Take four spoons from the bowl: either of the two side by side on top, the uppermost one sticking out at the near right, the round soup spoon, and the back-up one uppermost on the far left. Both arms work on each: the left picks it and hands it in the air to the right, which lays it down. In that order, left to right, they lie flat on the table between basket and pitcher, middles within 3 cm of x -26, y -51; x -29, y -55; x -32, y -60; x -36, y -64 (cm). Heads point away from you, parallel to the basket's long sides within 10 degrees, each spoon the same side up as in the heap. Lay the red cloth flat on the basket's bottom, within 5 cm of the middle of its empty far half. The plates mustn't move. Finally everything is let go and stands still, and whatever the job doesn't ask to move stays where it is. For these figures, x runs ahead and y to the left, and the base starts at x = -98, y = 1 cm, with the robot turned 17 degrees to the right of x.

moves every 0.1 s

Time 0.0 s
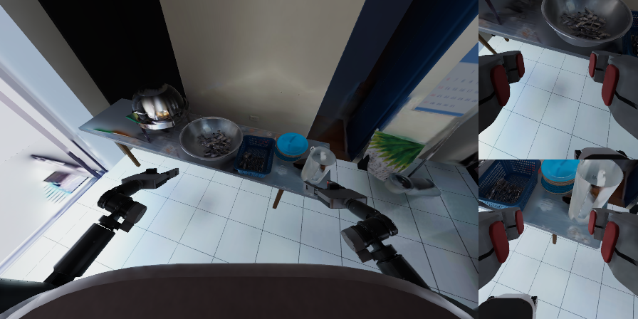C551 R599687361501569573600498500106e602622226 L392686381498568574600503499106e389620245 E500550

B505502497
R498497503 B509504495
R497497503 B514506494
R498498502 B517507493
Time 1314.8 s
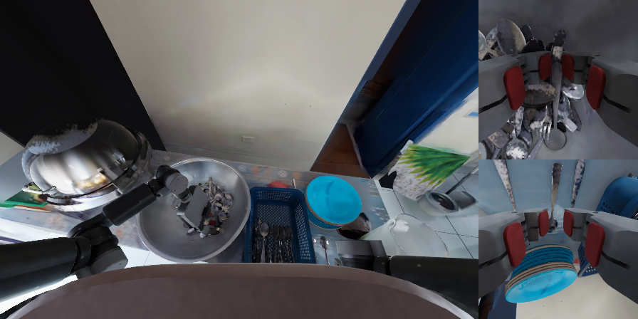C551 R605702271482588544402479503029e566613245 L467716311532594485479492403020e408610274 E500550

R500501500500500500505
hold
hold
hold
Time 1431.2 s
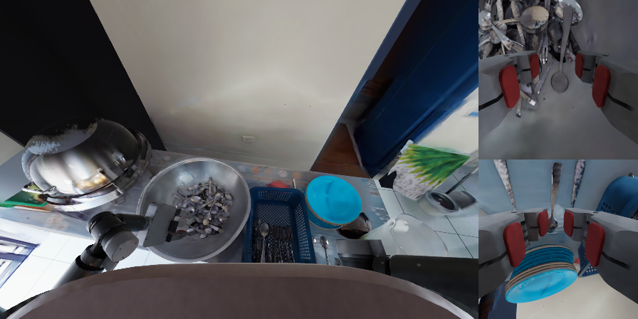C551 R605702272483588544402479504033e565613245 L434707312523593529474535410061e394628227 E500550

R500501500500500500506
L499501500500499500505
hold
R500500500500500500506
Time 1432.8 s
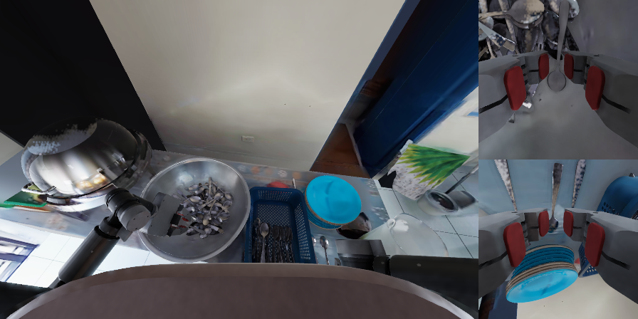C551 R605702272483588544402479504032e565613245 L433709313518597513470518406035e397625245 E500550

R500500500500500500505 L499502505494501502510
L498503504494501502500
L499502504494501502500
L499501504495501502510
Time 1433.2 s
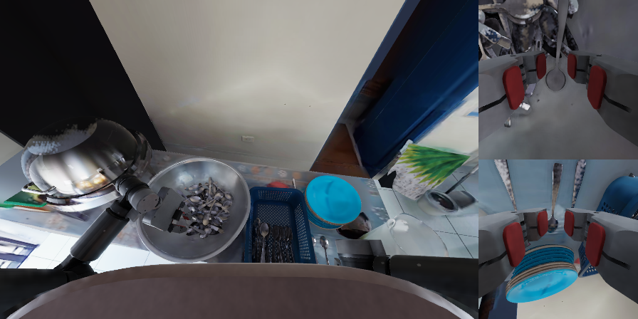C551 R605702272483588544402479504034e565613245 L432710315515599504469509405038e399622255 E500550

R500500500500500500505 L499502503496501501500
L499502502496501501500
L499501502496501502510
R500501500500500500506 L499501503496501501500
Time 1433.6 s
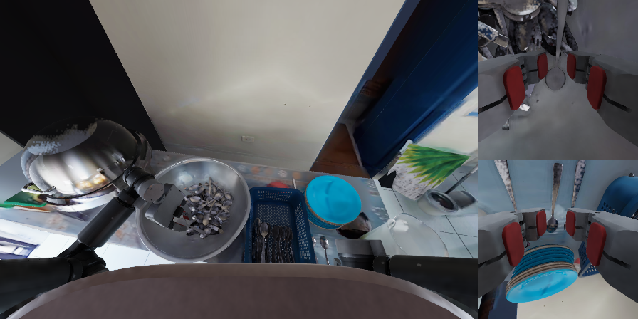C551 R605702272483588544402479504037e565613245 L432711315513599498468503405037e400619261 E500550

L500501503497500501500
L499501502497500501508
R500500500500500500505 L500501502496501501500
L499501503496501501500
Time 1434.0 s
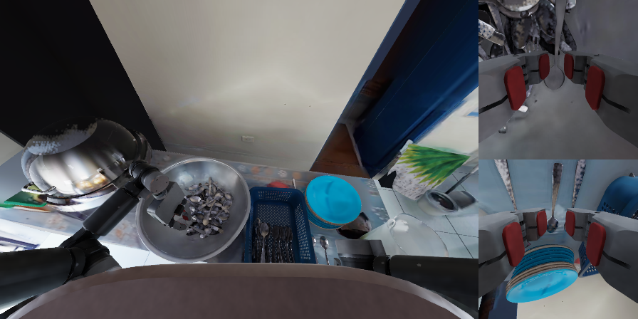C551 R605702272483588544402479504032e565613245 L431712316511599492467496406034e402615268 E500550

L500501503497501501507
L499502502497501502505
L499502502496501502500
L500501502496500501505
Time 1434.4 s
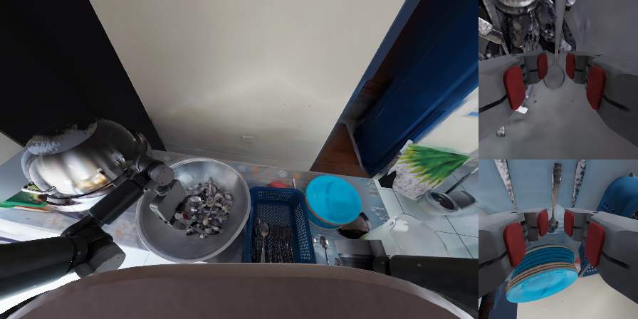C551 R605702272483588544402479504030e565613245 L431713316509599487467490406035e403611273 E500550

L500500502498500500507
hold
hold
L500500500500500500508
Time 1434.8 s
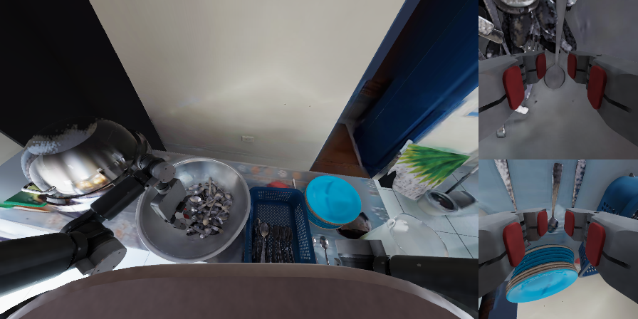C551 R605702272483588544402479504034e565613245 L431713317509598485467489406038e404609275 E500550

R500500500500500500505
hold
L500500500500500500510
hold
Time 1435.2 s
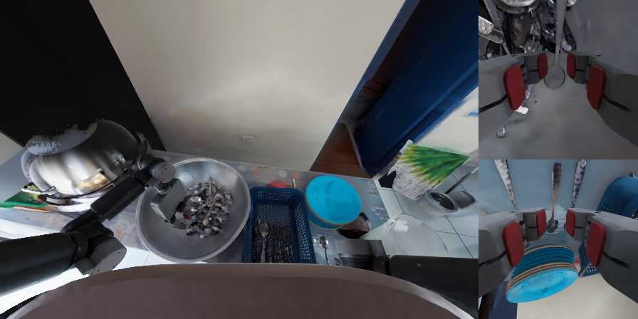C551 R605702272483588544402479504036e565613245 L431713317509598485467489406033e404609275 E500550

hold
L500500500500500500509
R500501500500500500505
R500501499
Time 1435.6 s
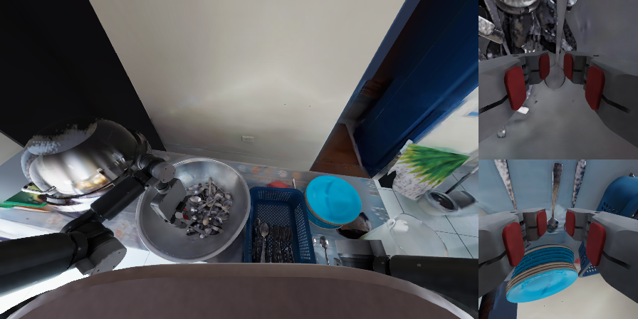C551 R605702272483588544402479504033e565613245 L431712317509598485467489406034e404609275 E500550

L500501500500500500508
hold
hold
L500500500500500500505
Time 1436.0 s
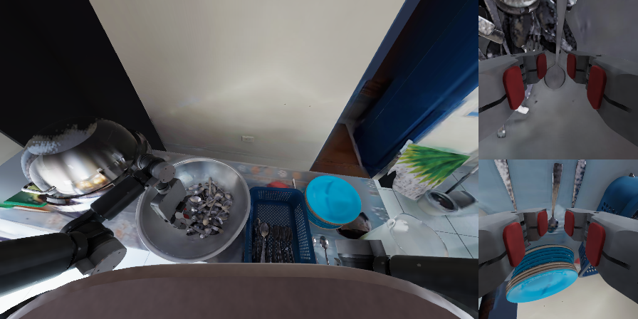C551 R605702272483588544402479504031e565613245 L431712317509598485467489406039e404609275 E500550

hold
R500500500500500500505
L500500500500500500505
L500500501500500500506
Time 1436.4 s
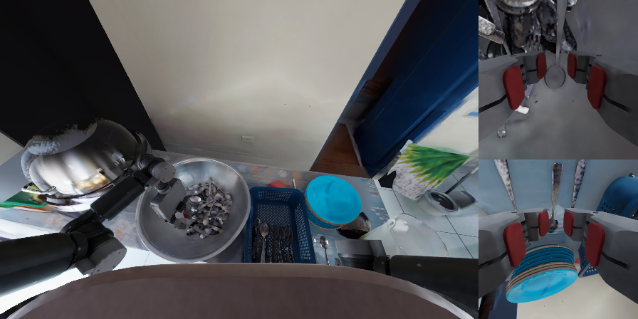C551 R605702272483588544402479504029e565613245 L431712317509598485467489406039e404609275 E500550

hold
hold
L500500500500500500506
hold
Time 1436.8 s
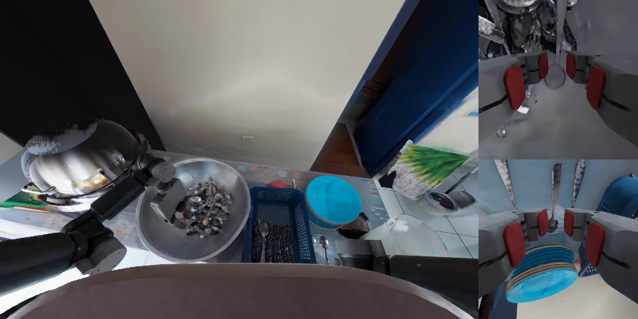C551 R605702272483588544402479504033e565613245 L431712317509598485467489406034e404609275 E500550

R500500500500500500506
L500501500500500500508
hold
R500501500500500500506
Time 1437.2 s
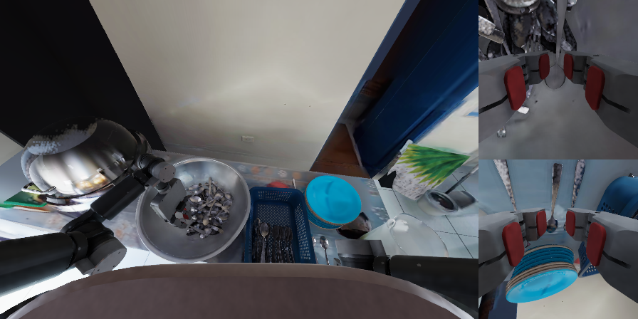C551 R605702272483588544402479504036e565613245 L431712317509598485467489406034e404609275 E500550

L500500500500500500509
hold
R500500500500500500505
L501500500500500500509
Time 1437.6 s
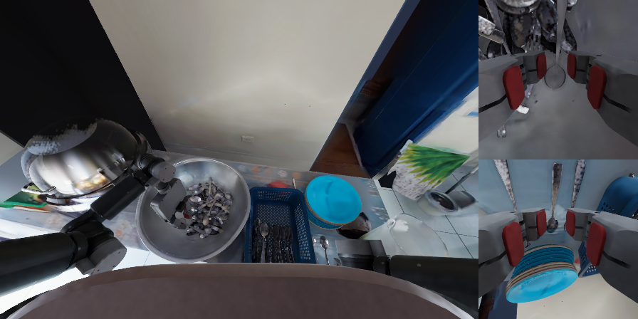C551 R605702272483588544402479504033e565613245 L431712317509598485467489406039e404609275 E500550

hold
hold
L500501500500500500509
hold
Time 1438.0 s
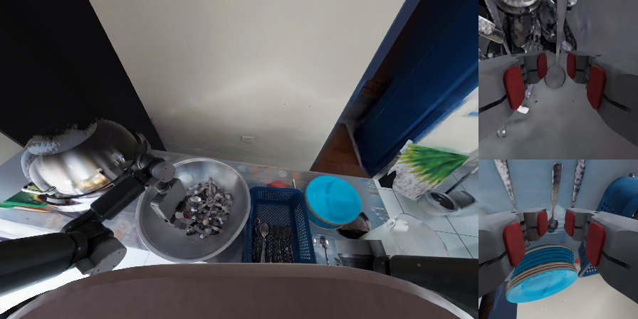C551 R605702272483588544402479504032e565613245 L431712317509598485467489406033e404609275 E500550

hold
L500500500500500500508
hold
hold
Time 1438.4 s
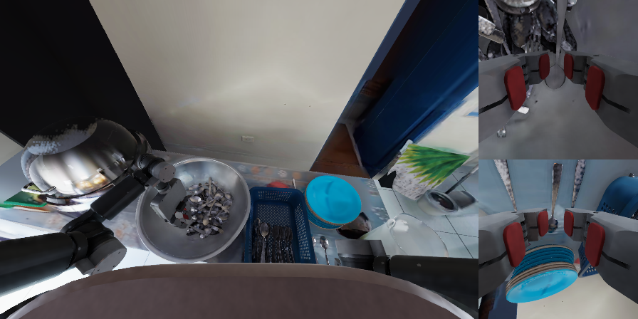C551 R605702272483588544402479504034e565613245 L431712317509598485467489406033e404609275 E500550

R500500500500500500505 L500500500500500500507
hold
hold
L500501500500500500505
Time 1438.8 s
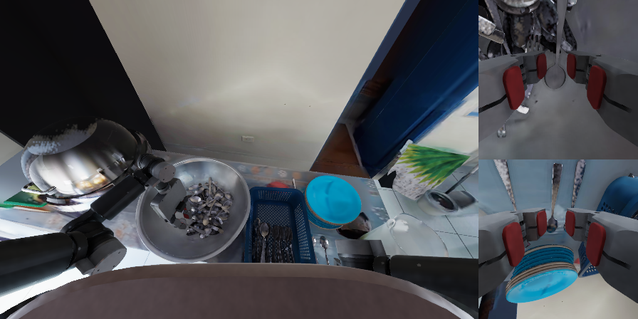C551 R605702272483588544402479504036e565613245 L431712317509598485467489406039e404609275 E500550

hold
hold
hold
L500500500500500500507
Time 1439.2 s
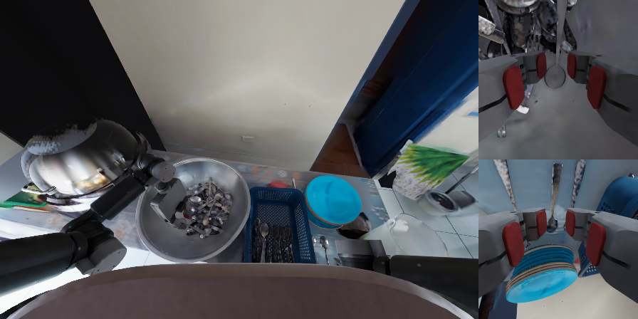C551 R605702272483588544402479504036e565613245 L431712317509598485467489406037e404609275 E500550

hold
hold
L500500500500501500510
R500501500500500500505
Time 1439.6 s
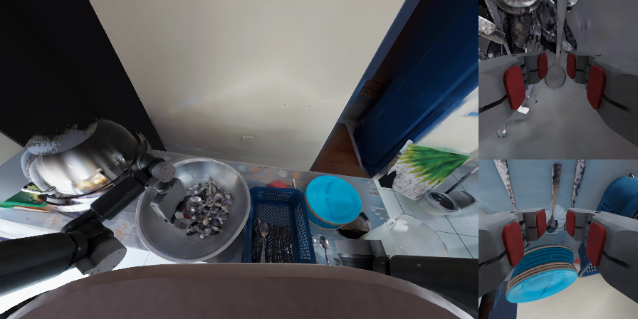C551 R605702272483588544402479504035e565613245 L431712317509598485466489406033e404609275 E500550

hold
L500501500500500500509
R500500500500500500506 L501501500
hold
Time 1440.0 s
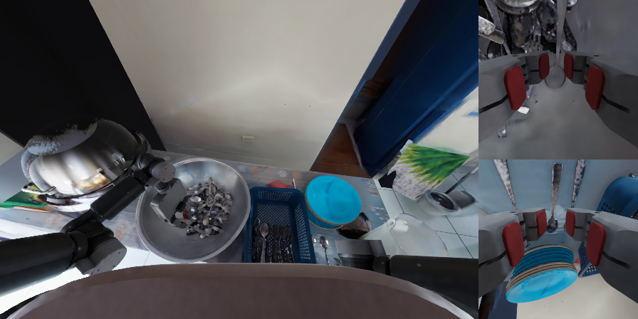C551 R605702272483588544402479504032e565613245 L431712317509598485466489406034e404609275 E500550

L500500500500500500508
R501500500500500500505
hold
L500500500500500500507
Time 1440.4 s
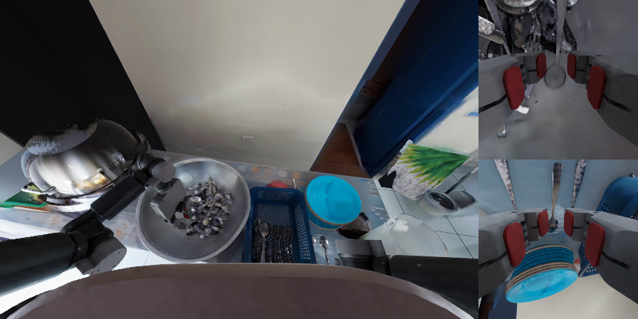C551 R605702272483588544402479503031e565613245 L431712317509598485466489406039e404609275 E500550

L500501500500500499488
R500501500500500500505 L501502500501500497485
L501502499501500496500
L501503498500500496506
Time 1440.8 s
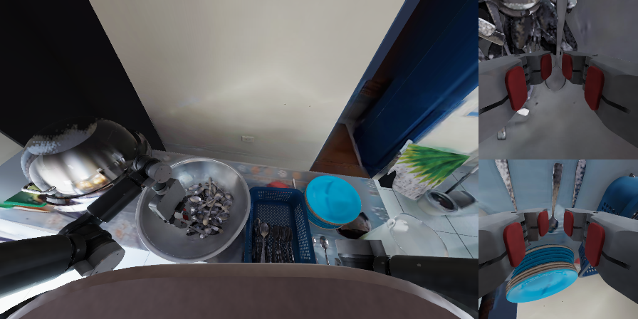C551 R605702272483588544402479504030e565613245 L431713317512598486466491406023e402610274 E500550

R500500499500500500505 L500502499500500497500
L500502499500500497500
L501503500500500496505
L501503500500500495500
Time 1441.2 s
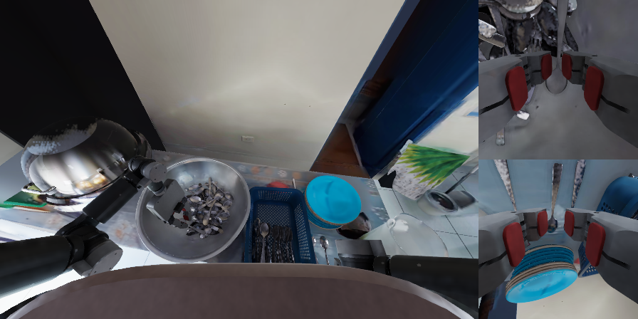C551 R605702272483588544402479503034e565613245 L432714317518597486465493407021e400611273 E500550

R500500500500500500505 L500502499500500496500
L500502499500500497500
L501502500501500497500
R500500500500500500505 L501502500501500496500
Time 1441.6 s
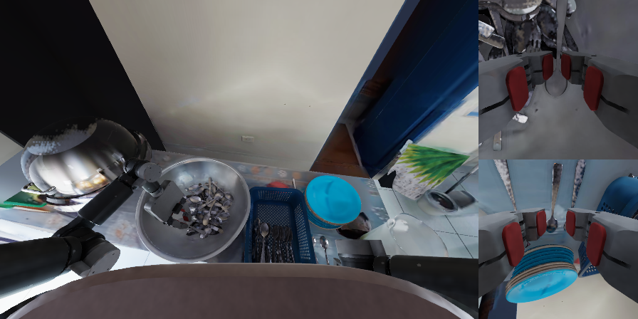C551 R605702272483588544402479503035e565613245 L432714316523596486465495407019e398612272 E500550

L500503498500500496500
L500502499500500496505
R500501500500500500505 L500502500
L500502500500500497500
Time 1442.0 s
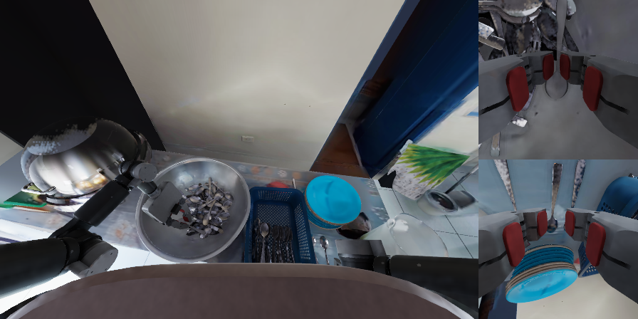C551 R605702272483588544402479503032e565613245 L432715316528595486464497407019e396612271 E500550

L501502499500500496500
R500500500500500500506 L500502500500500496500
L501502500501500496500
L500502500501500497500
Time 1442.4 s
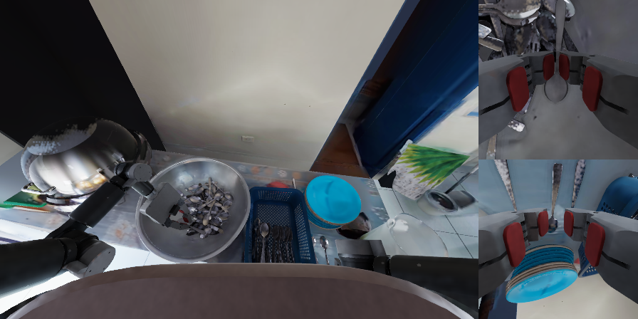C551 R605702272483588544402479503033e565613245 L433716315533593487464500407020e394612270 E500550

L500502500500500498505
L500502500
L500503500
L500503501
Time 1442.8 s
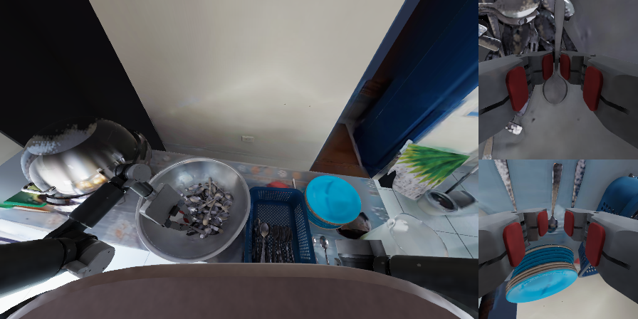C551 R605702272483588544402479503034e565613245 L433717315534593486464500407022e393612270 E500550

R500500500500500500505 L500502501
L500502501
L500503500
R500501500500500500507 L500502500
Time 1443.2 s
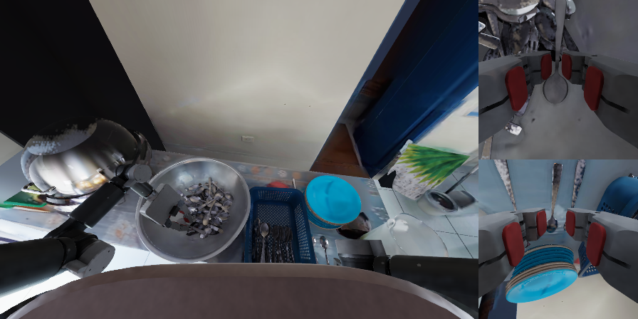C551 R605702272483588544402479503036e565613245 L432718315534593487464500407023e393612270 E500550

L500502500
L500503501
L500503501
L500502500
